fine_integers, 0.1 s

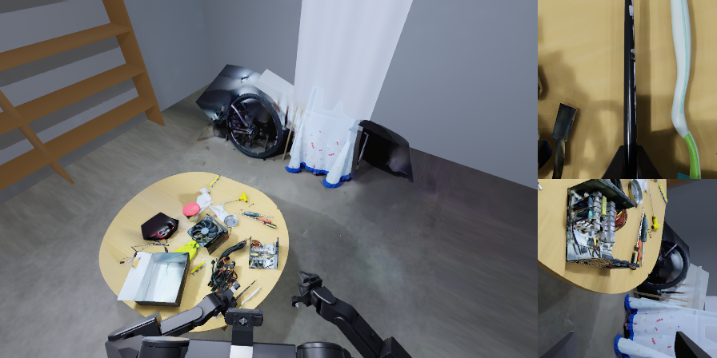R 330 -187 195, 74 52 -42, 50 -1 87, 60. L 293 93 21, 39 -38 -84, -70 -71 0, 7. Camera -82 -57 1214, 69 1 -73, 4 -100 2
33026,-18684,19550,14066,19372,14399,5956,29300,9299,2068,26078,-10707,7783,667

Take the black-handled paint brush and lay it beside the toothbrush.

33011,-18692,19533,14066,19366,14395,5962,29054,9262,1577,26060,-10774,7696,0
